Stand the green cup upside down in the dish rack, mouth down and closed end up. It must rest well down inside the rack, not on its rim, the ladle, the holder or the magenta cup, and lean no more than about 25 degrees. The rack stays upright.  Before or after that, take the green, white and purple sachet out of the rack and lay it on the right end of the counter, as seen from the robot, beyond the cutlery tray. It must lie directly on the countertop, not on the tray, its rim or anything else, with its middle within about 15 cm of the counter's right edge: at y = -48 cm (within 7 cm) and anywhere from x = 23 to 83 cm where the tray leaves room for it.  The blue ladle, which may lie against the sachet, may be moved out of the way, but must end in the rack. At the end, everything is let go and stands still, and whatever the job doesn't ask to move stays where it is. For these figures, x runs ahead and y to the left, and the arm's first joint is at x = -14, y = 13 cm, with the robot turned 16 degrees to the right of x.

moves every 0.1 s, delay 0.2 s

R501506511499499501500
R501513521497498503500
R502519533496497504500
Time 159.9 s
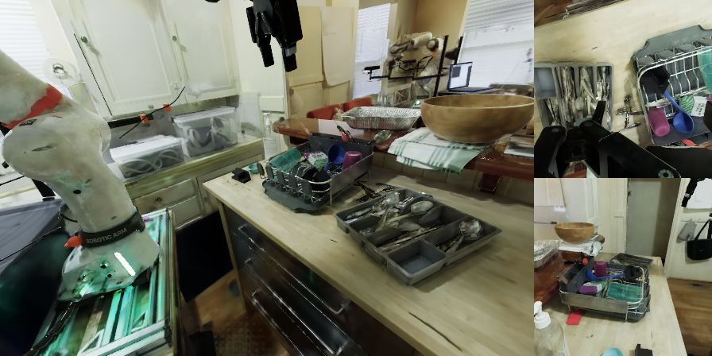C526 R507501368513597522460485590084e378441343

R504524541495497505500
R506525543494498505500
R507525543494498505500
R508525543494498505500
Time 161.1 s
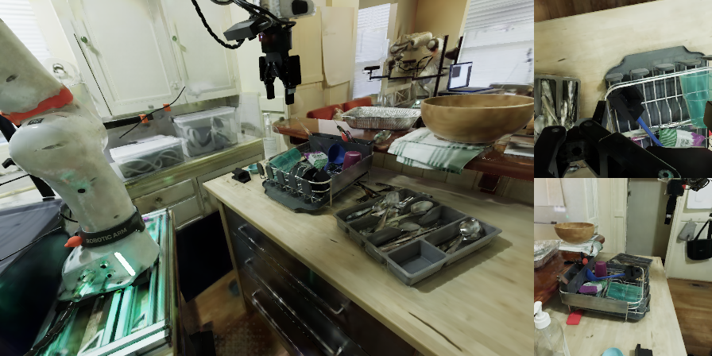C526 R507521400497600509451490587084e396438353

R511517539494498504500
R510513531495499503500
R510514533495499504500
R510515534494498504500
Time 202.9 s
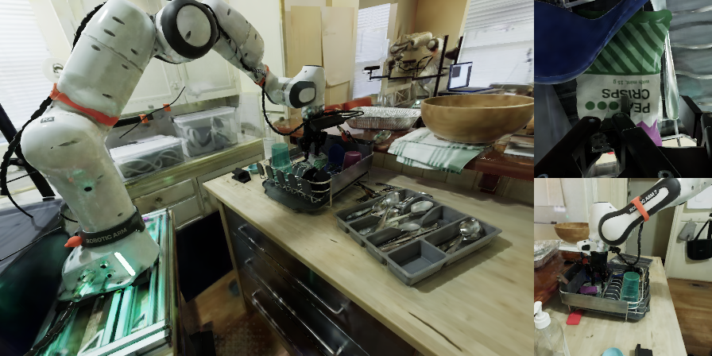C526 R540587469499599510409504458045e452475397

R510510506
R510508506
R510508506
R510508506
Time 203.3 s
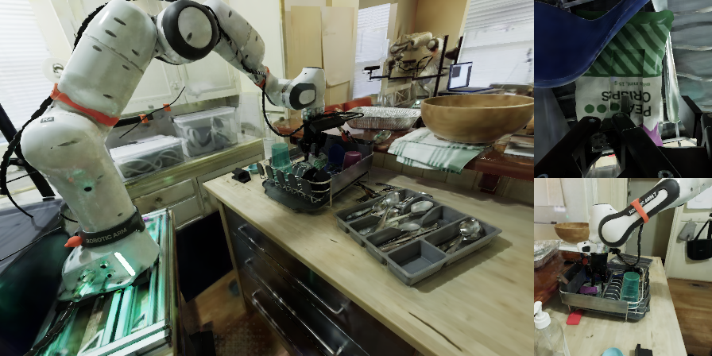C526 R540588469499599510409503458045e453475397

R509508506
R508506505
R505504503
R503501502
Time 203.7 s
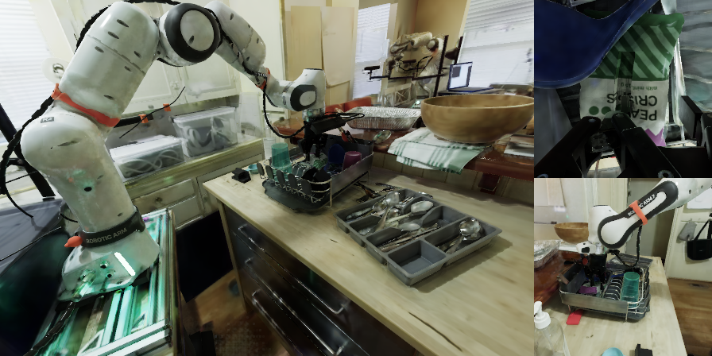C526 R542590470500599511410505457045e453477398

R501498501
R500498500
R499498499
R498499498
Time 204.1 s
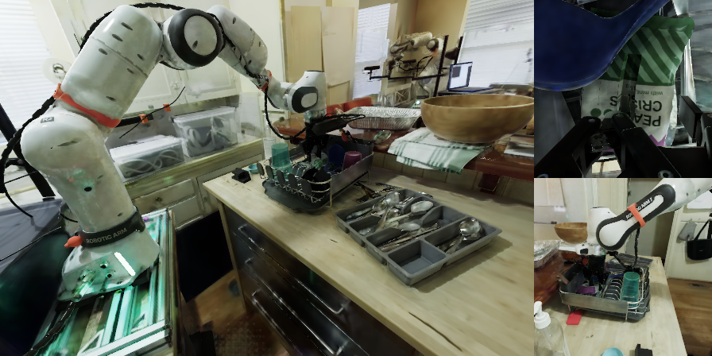C526 R543590471501599511410505457045e454478398

R498499498
R498499498
R498499498
R498499498
R498499498
R498499498
R498499498
R498499498
R498499498
R498499498
R498499498
R498499498500500500460
R498499498500500500460
R498499498500500500460
R498499499500500500467
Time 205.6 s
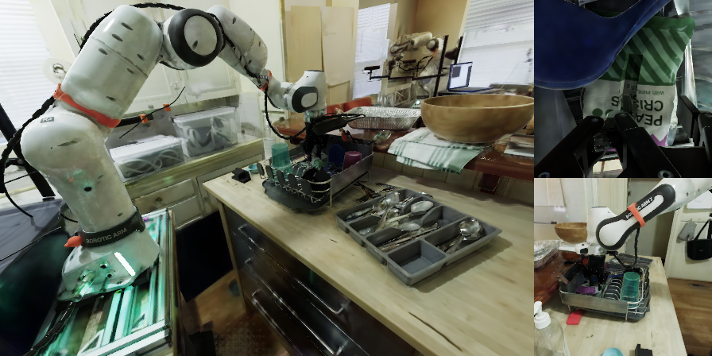C526 R543590471501599511410505457037e454478398

R499499499500500500473
R500499499500500500473
R500499500500500500473
hold
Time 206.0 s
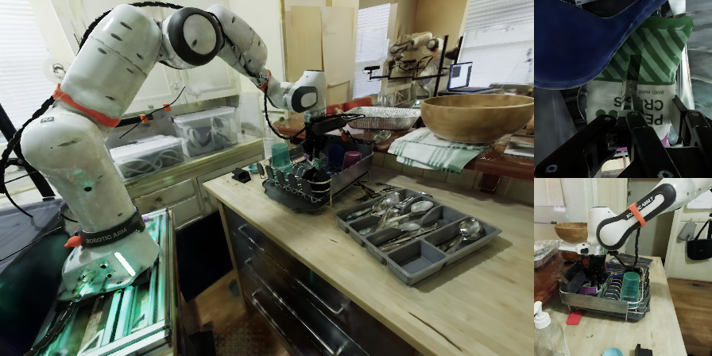C526 R543590471500599511410505457026e454478398

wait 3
R496494506503500501490
R490489512507500503490
R485483517510500505490
R480477522512500506490
R478467516511501505490
